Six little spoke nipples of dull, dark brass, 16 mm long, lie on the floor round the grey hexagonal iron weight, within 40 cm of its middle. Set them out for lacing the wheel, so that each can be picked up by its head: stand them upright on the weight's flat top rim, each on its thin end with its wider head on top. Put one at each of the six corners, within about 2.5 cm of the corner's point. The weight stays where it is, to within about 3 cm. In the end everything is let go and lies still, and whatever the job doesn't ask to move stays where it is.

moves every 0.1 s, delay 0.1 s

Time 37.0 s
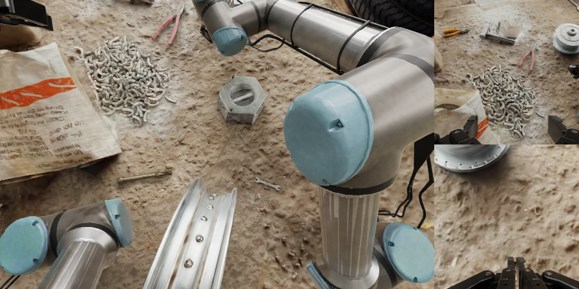C573 R503676395516596523586498448006 L416583330501586551600499499087

R500498500
hold
hold
hold
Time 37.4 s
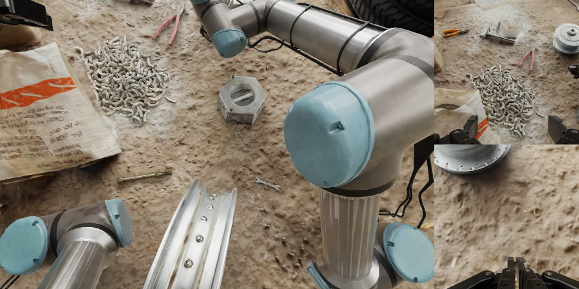C573 R503675395517596525586498448006 L416583330501586551600499499087

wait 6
R501500498501499500495
R505498493503499498495
R512496484507498495495
R520493474512498492495
R529489463517498490495
R538485452521498488495
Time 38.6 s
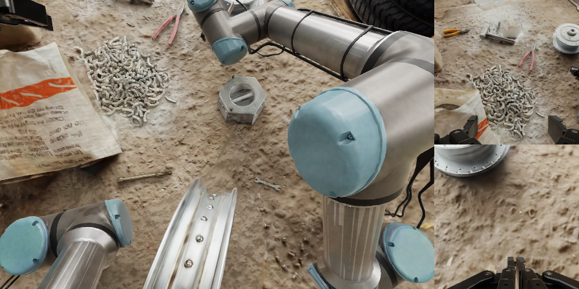C573 R506674392520593530586498449006 L416583330501586551600499499087

R546480442523499487495
R552477435524499487495
R554474431524500488495
R554474433522500489495
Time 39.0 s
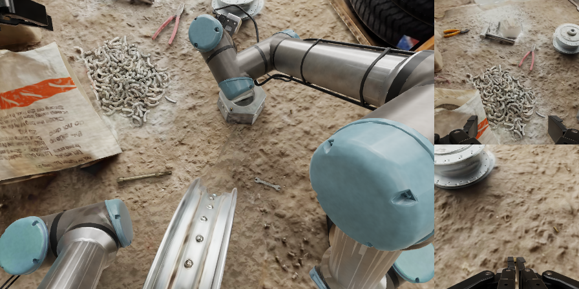C573 R515670379528584547587499450006 L416583330501586551600499499087

R548476440519501491495
R538481453514501493495
R526488468509501495495
R515493481505500497495
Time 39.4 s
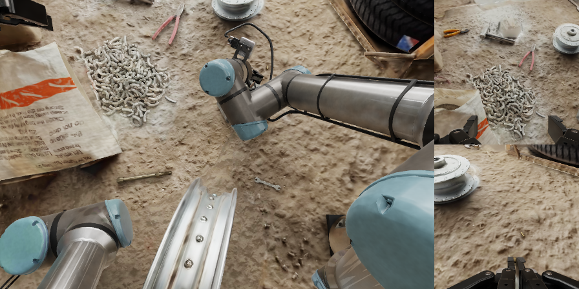C573 R527664365535573559586500449006 L416583330501586551600499499087

R508497490503500498495
R504499495
R502500498
hold
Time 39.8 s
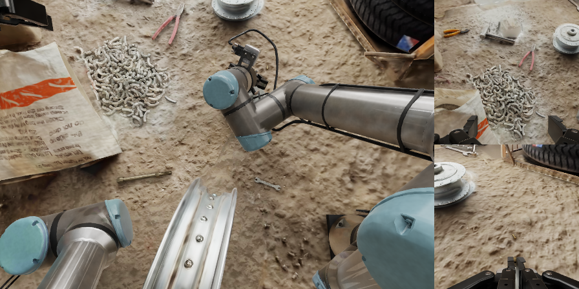C573 R530663362536570562586500449006 L416583330501586551600499499087

hold
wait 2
R500507500
R500513500
R501519500
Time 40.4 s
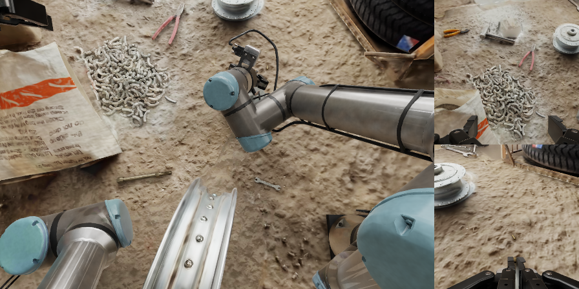C573 R530663361536569562586500449006 L416583330501586551600499499087

R501522500
R501519500
R501516500
R501513500
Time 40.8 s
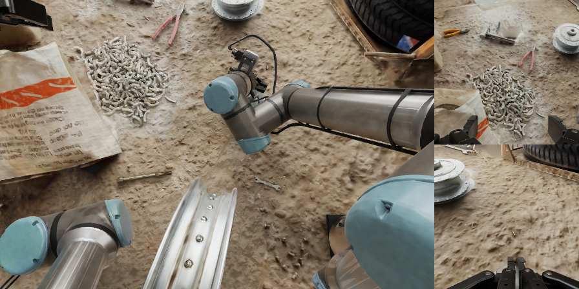C573 R530668361536569562586500450006 L416583330501586551600499499087

R501510500
R500508500
R500507501
R500506501
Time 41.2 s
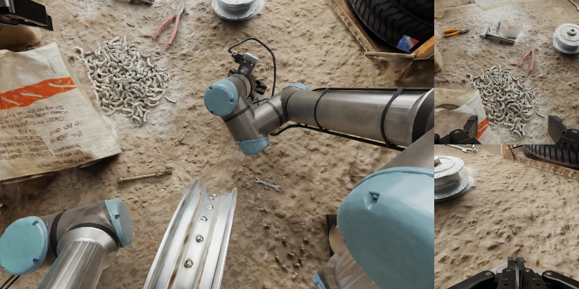C573 R530670361536569562586500450006 L416583330501586551600499499087

R500505501500500501515
R500503500500500501515
R501502500500500501515
R501502500500500500515
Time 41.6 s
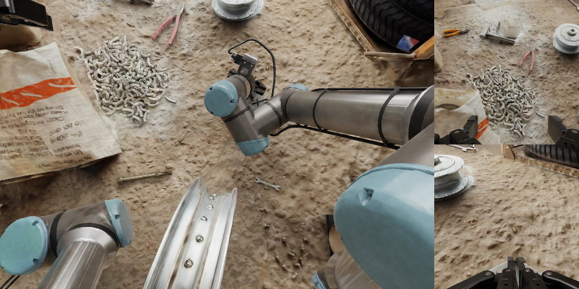C573 R530670361536569562586500450009 L416583330501586551600499499087

R501502500500500500508
hold
hold
hold
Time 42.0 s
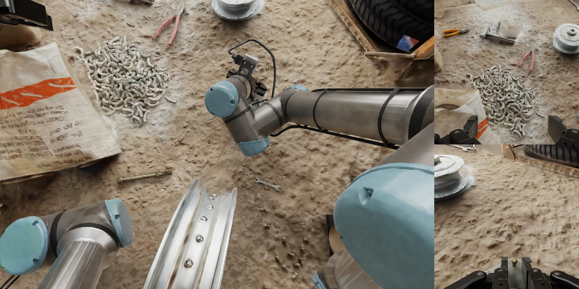C573 R530671361536569563586501450021 L416583330501586551600499499087

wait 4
R500494501
R500487500
R500482500
R499476501
R499475502498496501500
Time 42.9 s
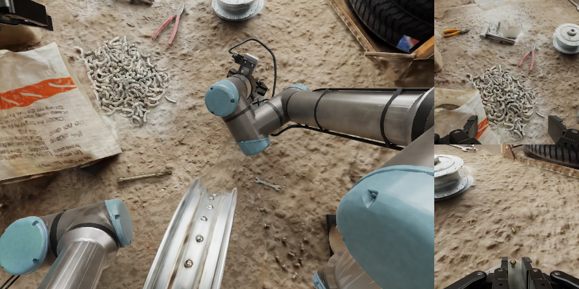C573 R530669361536569562586500450021 L416583330501586551600499499087

R500474502495492501500
R500475504493487502500
R501475505491484502500
R503477505491482502500
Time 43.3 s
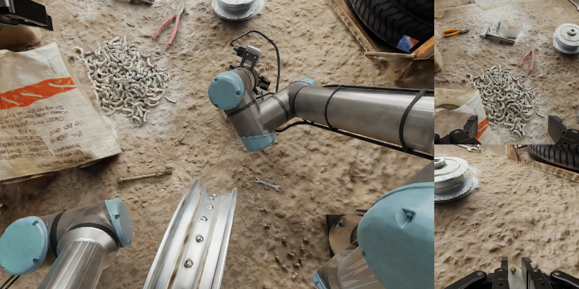C573 R530664362532572562589499454021 L416583330501586551600499499087

R504477506490481502500
R505478508490481502500
R505478509490481502500
R504483507493485502500
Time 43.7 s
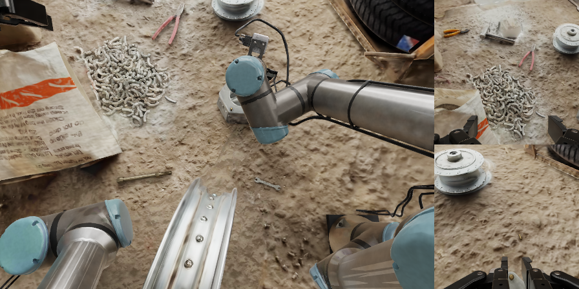C573 R531658364521578559595497470021 L416583330501586551600499499087

R502488505495490501500
R501492503498494501500
R500495501499497501500
R500496501
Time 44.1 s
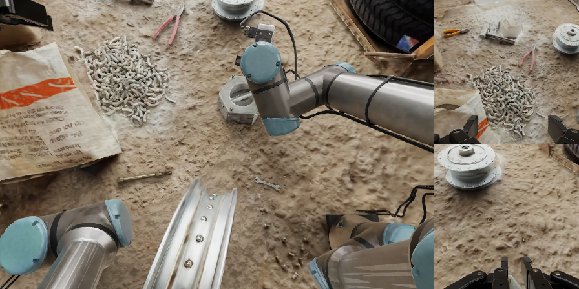C573 R532656365515581557598497478021 L416583330501586551600499499087

R499497501
R499497500
R499498500
R499498500
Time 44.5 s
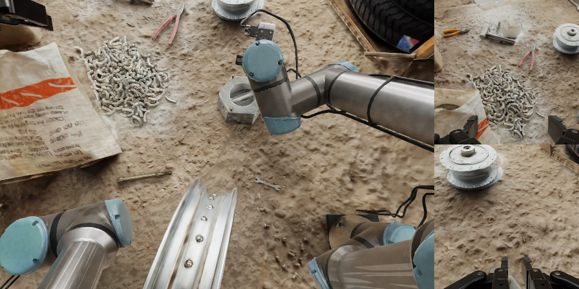C573 R532656365514581557598497479021 L416583330501586551600499499087

R500498500
R500498500
R500498500
R499498500
R499498500
R499498500
R499498500
R502507508500499500500
R512529527499496500500
R526558550499493501500
R541583568499489501500
R551593572500488501500
R543575556501490501500
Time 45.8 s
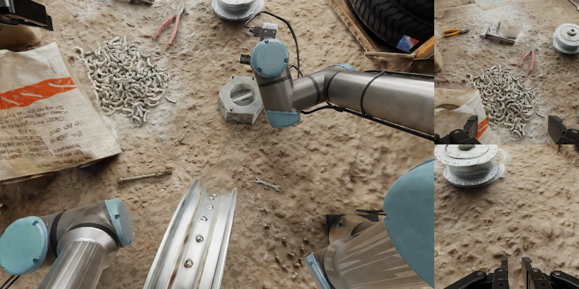C573 R539670377510581557599498485021 L416583330501586551600499499087

R537560542501492500500
R525538525501495500500
R515523515501497500500
R508513508
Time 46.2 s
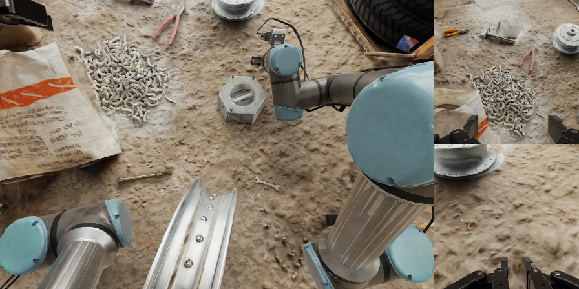C573 R547683387506581558600498492021 L416583330501586551600499499087

R504507504
R502504502
R501502501
hold
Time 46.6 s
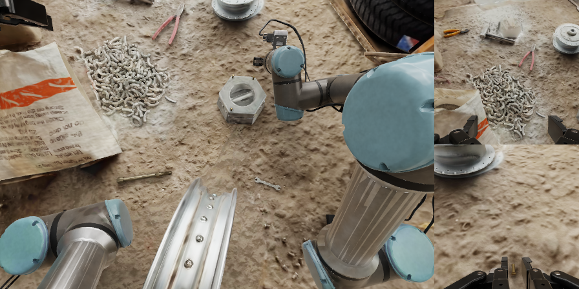C573 R548684388506581559600498492021 L416583330501586551600499499087

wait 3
R500506500
R500512500
R500518500
R500519500
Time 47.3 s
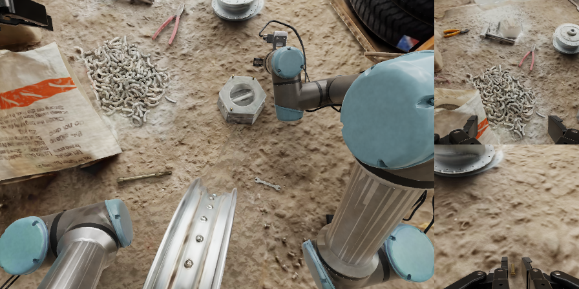C573 R548686388506581559600498492021 L416583330501586551600499499087

R500517500
R500514500
R500510500
R500508500
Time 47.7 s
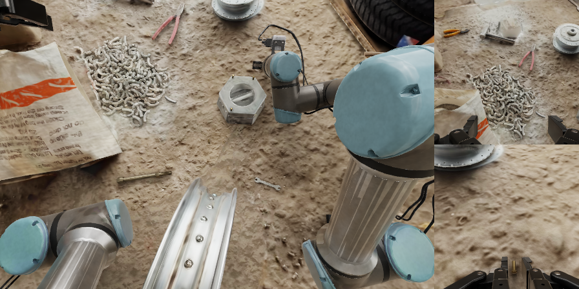C573 R548690388506581559600498492021 L416583330501586551600499499087

R500506500
R500505500
R500503500500500500480
R500502500500500500480
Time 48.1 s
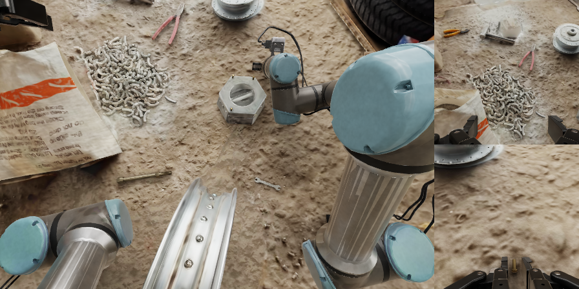C573 R548691388506581559600499492021 L416583330501586551600499499087

R500502499500500500480
R500502499
R501502499499500500490
R501502499499500500495
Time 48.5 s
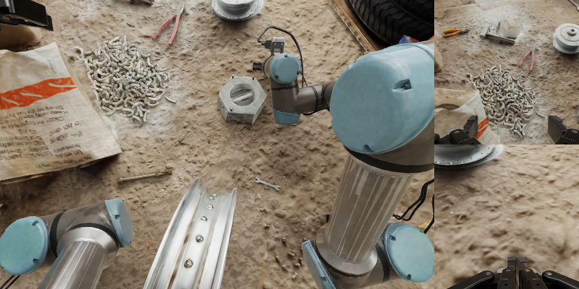C573 R548691388506580559600499492006 L416583330501586551600499499087

R501502499499500500495
R501502499499500500495
R501502499
R501502498
R500502498
R500502498
R500496498
R500490498
R500484499
R500483499
R500481499495504504495
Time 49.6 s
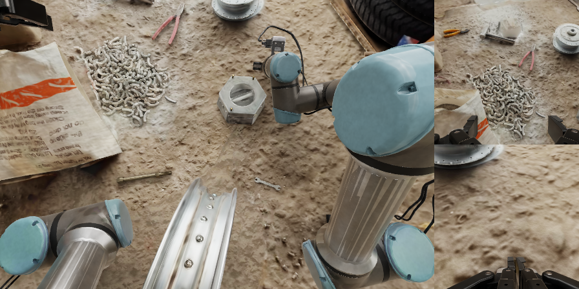C573 R548690388505581558600499492006 L416583330501586551600499499087

R499480497490507509495
R498479496485511513495
R498477494482512516495
R497477492481513517495
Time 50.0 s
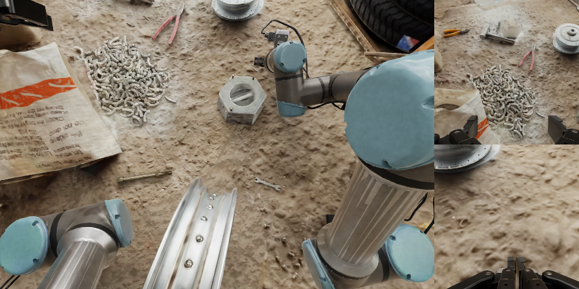C573 R548686387503586551599505486006 L416583330501586551600499499087

R497476490480514518495
R496476489480514518495
R496477488479514518495
R495477487479514518495
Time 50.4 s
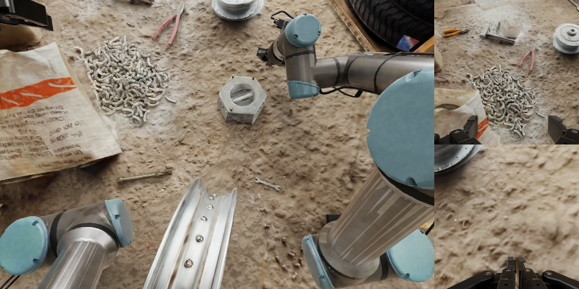C573 R547681385495593537596515475006 L416583330501586551600499499087

R495477487479514518495
R495477487479513518495
R495477487480513518495
R495476487480513518495
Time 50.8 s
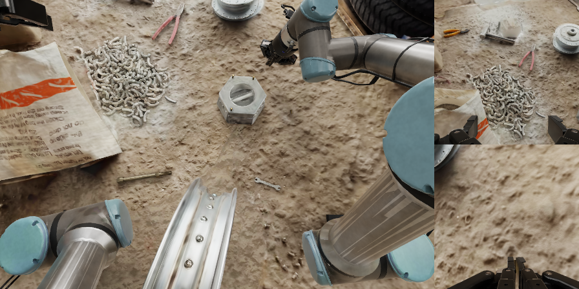C573 R546677382484596522589523461006 L416583330501586551600499499087

R495476487480514518495
R495476487479514518495
R495476487479514518495
R495476487479514518495
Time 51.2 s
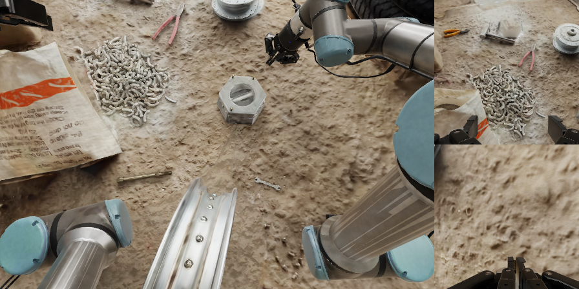C573 R545672378471596508580528448006 L416583330501586551600499499087

R495476487479514518495
R495476487479514518495
R495476488479514518495
R496481491484510514495
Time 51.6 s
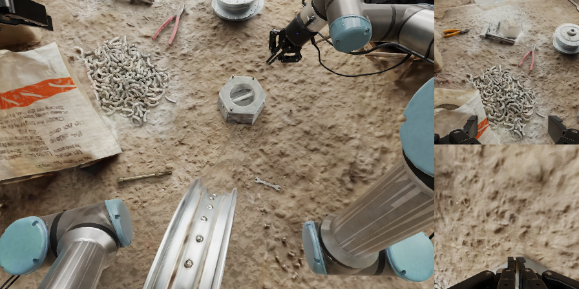C573 R543667375457590495569529434006 L416583330501586551600499499087

R497487494489507510495
R498493497494504506495
R499496499497502503495
R500498499
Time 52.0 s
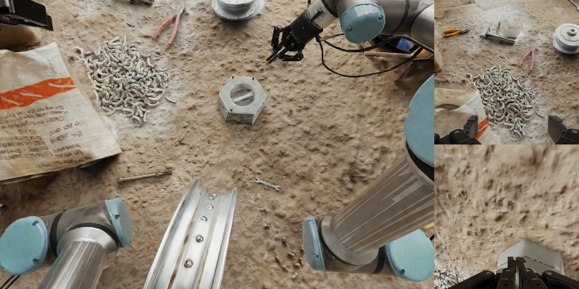C573 R543663373448585489562528426006 L416583330501586551600499499087

hold
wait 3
R497501490497502502495
R490504466490508507495
R480508433481516513495
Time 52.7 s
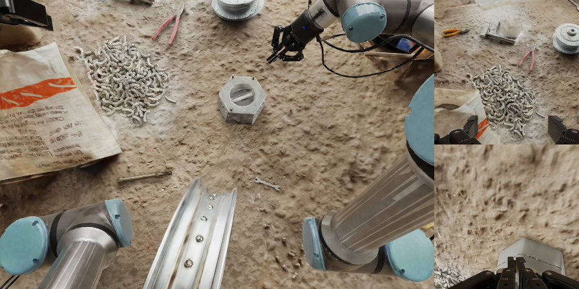C573 R542663372447584488560527425006 L416583330501586551600499499087

R470509402472523519495
R463508383465528523495
R462505382464529523495
R468502402469525519495
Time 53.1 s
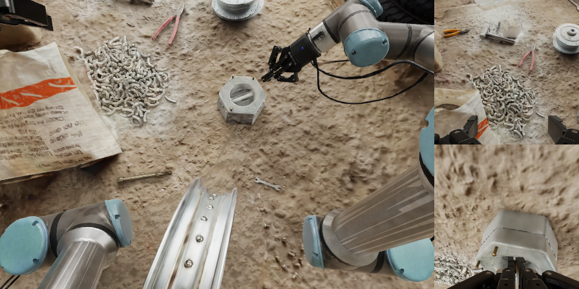C573 R536665352434573482544518412006 L416583330501586551600499499087

R477500433478517513495
R486500460487511508495
R493500479493506504495
R497500490497503502495
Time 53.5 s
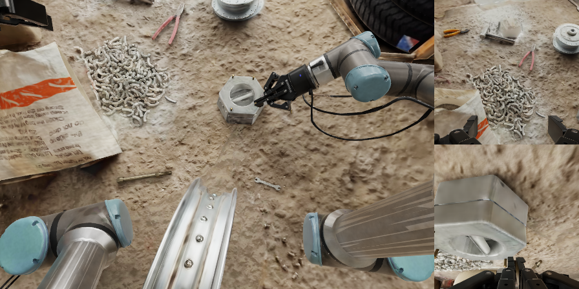C573 R530665333421559480526503404006 L416583330501586551600499499087

R499500495
R499500498
hold
hold
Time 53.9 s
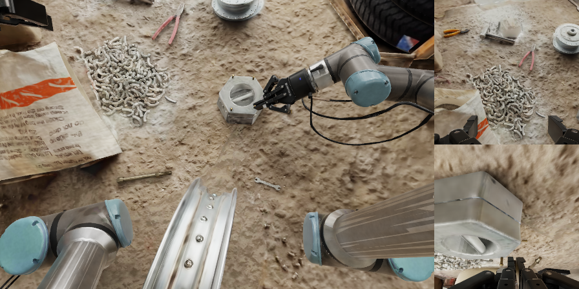C573 R529665332421558481525502403006 L416583330501586551600499499087

hold
R500506500
R499512499
R499513499
R499513499
R499512499
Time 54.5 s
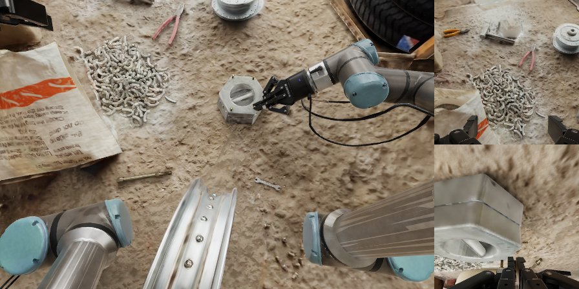C573 R529668332421558481525502403006 L416583330501586551600499499087

R500510499
R500508499
R500507500
R500506500
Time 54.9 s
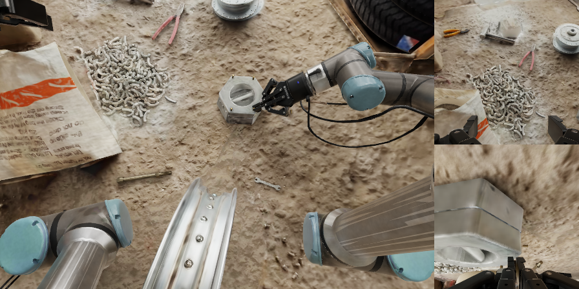C573 R529670332421558481525502403006 L416583330501586551600499499087

R500504500499499500515
R500503500499499500515
R500502499499499500515
R500501500500500500515
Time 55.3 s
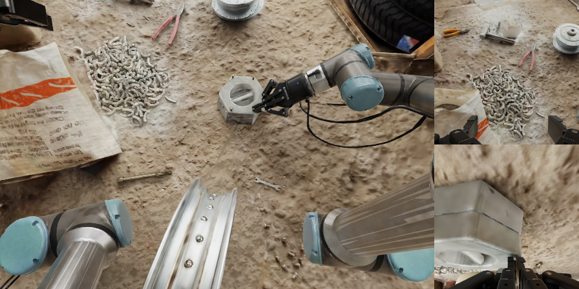C573 R529671332421558480525501403009 L416583330501586551600499499087

R500501500500500500508
hold
hold
hold
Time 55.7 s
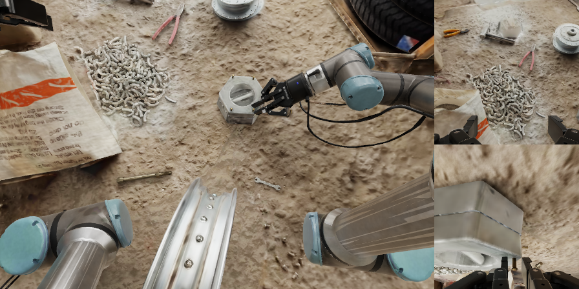C573 R529671332421558480525502403021 L416583330501586551600499499087

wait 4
R500494500
R500488500
R500482500
R500477501
R501476501502493497500
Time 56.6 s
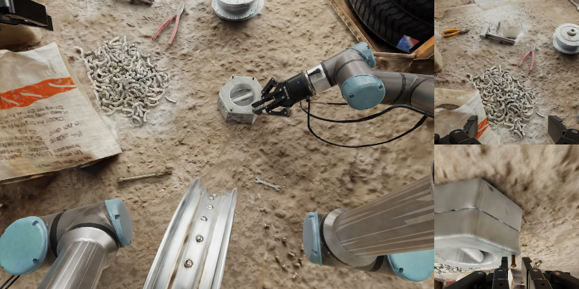C573 R529669331421558480525501403021 L416583330501586551600499499087

R502476501503486495500
R504476500505478493500
R506476500506474492500
R508477500507471491500
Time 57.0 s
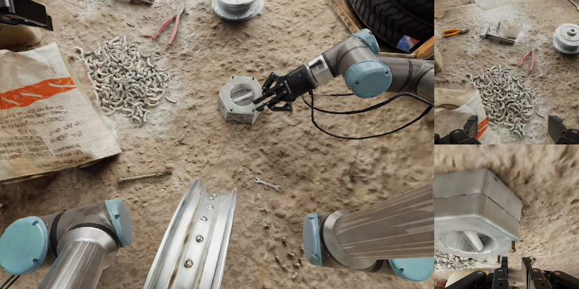C573 R530664332425561474534502406021 L416583330501586551600499499087

R510478501507470491500
R512479501507470490500
R514479502507469490500
R511484502505477493500
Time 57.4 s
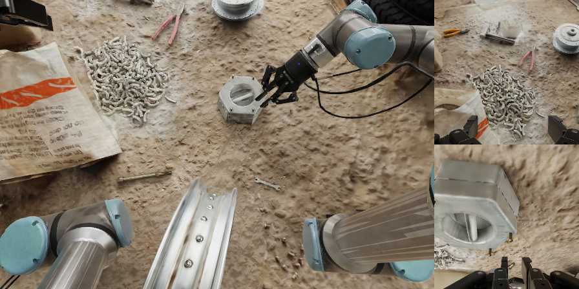C573 R532659332438568461556503417021 L416583330501586551600499499087

R508489502503484495500
R504493501502491497500
R502496501501495499500
R501498500
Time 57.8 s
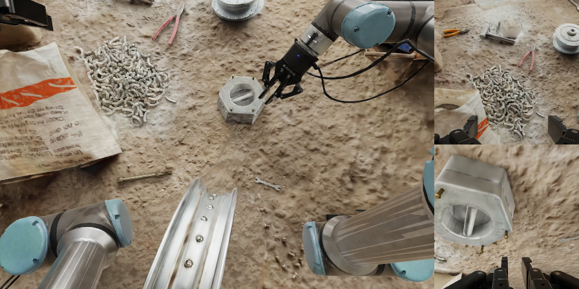C573 R534656332448572454568503427021 L416583330501586551600499499087

hold
hold
hold
R503503501501497499500
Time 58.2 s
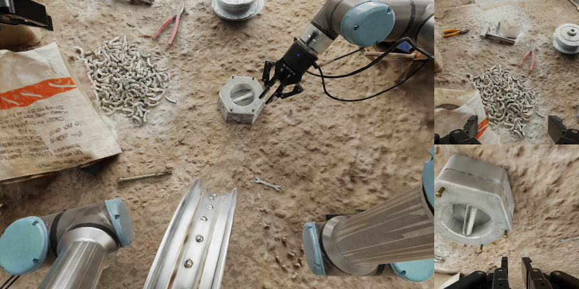C573 R534655332448572454569503428021 L416583330501586551600499499087

R512514503501490497500
R526529506502479496500
R542546509502467495500
R557559512502456495500
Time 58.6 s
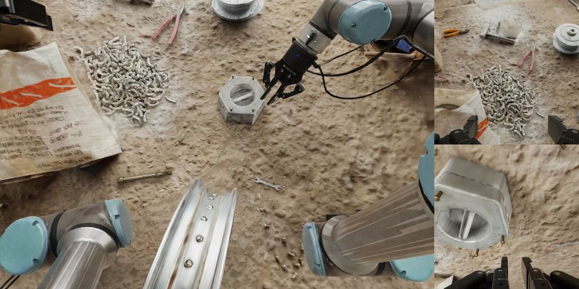C573 R537658333454573450575502433021 L416583330501586551600499499087

R568568515500448495500
R574570517497443497500
R573566518494444498500
R566557518493450500500
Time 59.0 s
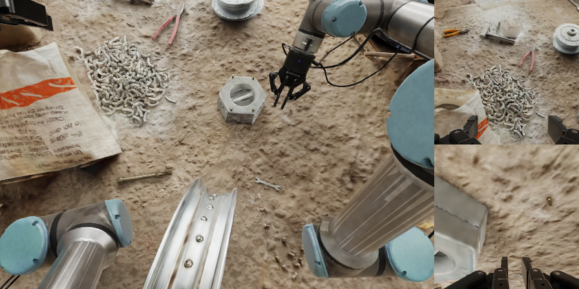C573 R552674336480575437595499468021 L416583330501586551600499499087

R552543515493461500500
R534528511495474501500
R520516507496484501500
R510508504498492500500
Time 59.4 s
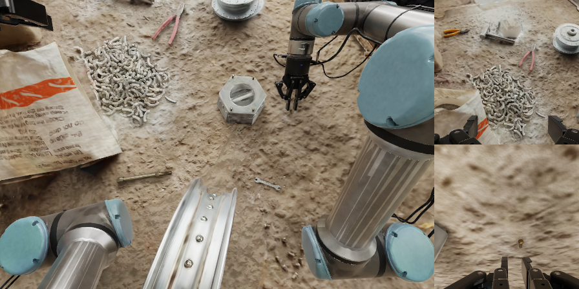C573 R566686339504571430600498504021 L416583330501586551600499499087

R505504502499496500500
R502502501
hold
hold
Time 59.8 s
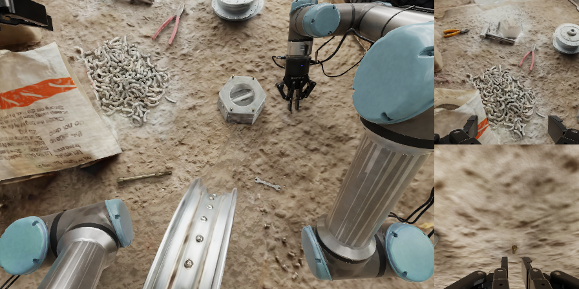C573 R567687340507571430600498508021 L416583330501586551600499499087

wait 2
R500505500
R501511500500501500500
R501513500
R501513499
R501511499
